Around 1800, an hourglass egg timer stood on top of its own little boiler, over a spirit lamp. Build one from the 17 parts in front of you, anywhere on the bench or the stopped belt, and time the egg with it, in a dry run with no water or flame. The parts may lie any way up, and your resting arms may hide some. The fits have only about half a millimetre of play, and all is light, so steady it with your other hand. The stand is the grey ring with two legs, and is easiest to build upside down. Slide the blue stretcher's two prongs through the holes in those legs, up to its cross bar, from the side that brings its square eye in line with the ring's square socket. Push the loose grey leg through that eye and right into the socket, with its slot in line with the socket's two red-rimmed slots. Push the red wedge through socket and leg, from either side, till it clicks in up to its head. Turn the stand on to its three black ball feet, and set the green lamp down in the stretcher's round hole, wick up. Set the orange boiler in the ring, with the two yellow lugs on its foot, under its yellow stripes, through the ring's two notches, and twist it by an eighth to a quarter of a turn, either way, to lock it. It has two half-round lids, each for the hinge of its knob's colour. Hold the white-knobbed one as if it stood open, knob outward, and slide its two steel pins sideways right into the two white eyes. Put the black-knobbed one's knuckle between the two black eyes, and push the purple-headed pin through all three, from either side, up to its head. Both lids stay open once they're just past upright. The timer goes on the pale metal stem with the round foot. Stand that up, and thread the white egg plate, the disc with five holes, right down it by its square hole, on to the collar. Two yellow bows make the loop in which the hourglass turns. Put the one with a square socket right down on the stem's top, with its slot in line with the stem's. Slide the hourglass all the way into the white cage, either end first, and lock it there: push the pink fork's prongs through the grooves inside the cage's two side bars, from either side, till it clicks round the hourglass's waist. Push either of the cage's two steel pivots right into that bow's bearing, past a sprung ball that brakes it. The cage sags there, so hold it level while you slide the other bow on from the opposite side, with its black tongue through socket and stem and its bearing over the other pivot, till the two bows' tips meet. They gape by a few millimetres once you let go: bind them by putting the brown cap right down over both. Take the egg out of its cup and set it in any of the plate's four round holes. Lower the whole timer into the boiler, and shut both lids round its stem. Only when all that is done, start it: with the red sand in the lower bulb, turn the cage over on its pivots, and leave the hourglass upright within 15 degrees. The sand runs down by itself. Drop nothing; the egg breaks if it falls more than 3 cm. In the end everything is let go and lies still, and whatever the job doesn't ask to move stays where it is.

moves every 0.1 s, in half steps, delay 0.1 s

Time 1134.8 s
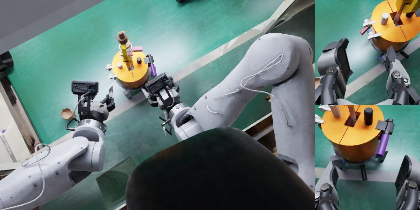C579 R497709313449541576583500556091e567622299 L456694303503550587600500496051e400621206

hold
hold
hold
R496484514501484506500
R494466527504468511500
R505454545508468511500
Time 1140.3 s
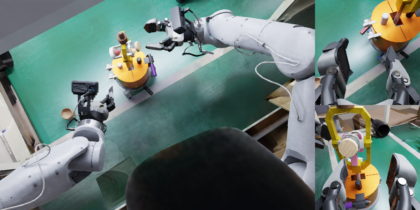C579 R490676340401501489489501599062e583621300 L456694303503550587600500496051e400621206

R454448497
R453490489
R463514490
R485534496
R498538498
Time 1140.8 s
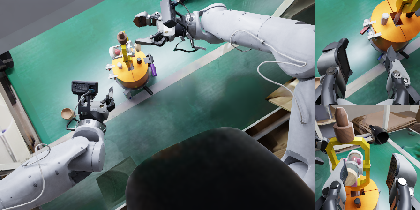C579 R482669339401499489489500599062e581616299 L456694303503550587600500496051e400621206

R510540500
R514538500
R512540500
R512542502
R504544501
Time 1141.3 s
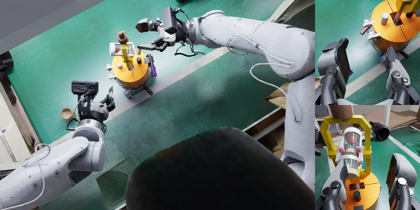C579 R484678339401499489489500599062e580623300 L456694303503550587600500496051e400621206

R498542500
R488538496
R485532496
R486522496
R488516496
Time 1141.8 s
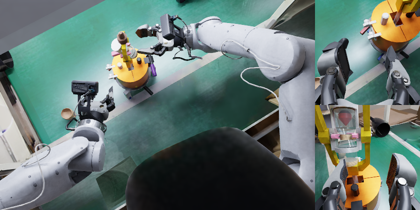C579 R483687339401500489489501599062e577629301 L456694303503550587600500496051e400621206

R488512498
R488512498
R488512498
R488510498
R488510498
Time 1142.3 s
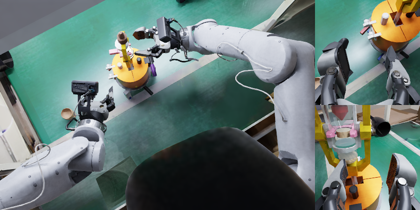C579 R480690339401500489489501599062e575632301 L456694303503550587600500496051e400621206

R492508499
R496504497
hold
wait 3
R520496501
R542492505
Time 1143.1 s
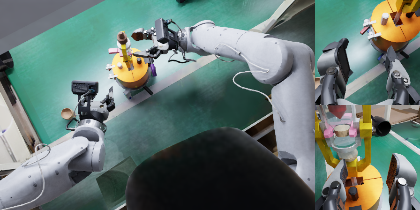C579 R479691338401499489489501599062e574633301 L456694303503550587600500496051e400621206

R535496508
R533496507
R534496503
R539496508500498498500
R523498506
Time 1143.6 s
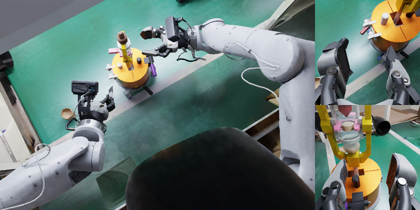C579 R487689339401500489489501599062e579631301 L456694303503550587600500496051e400621206

R519498507
R520498503e526502500
R522498503e528502500
R519494505
R518498503
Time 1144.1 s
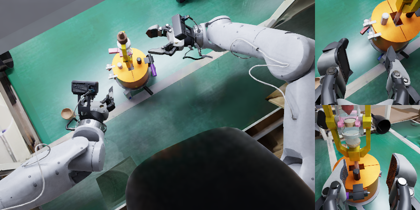C579 R492688340401500488488500599062e583630301 L456694303503550587600500496051e400621206

R516498502
R516500502
R510500502
R506500501
hold
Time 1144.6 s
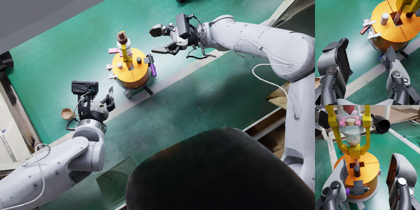C579 R494688340401500488488500599062e585630301 L456694303503550587600500496051e400621206

R504502501
R504502501
R504502501
hold
hold
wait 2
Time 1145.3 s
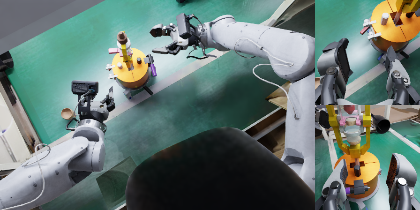C579 R495688340401500488488500599062e585630301 L456694303503550587600500496051e400621206

hold
hold
hold
hold
hold
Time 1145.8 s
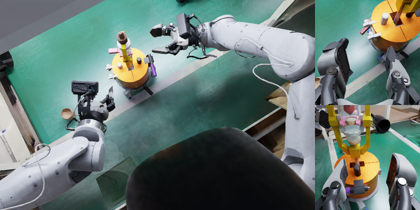C579 R495688340401500488488500599062e585630301 L456694303503550587600500496051e400621206

hold
hold
hold
hold
hold
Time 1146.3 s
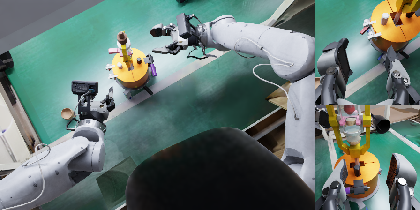C579 R495688340401500488488500599062e585630301 L456694303503550587600500496051e400621206

hold
hold
hold
hold
hold
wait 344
done
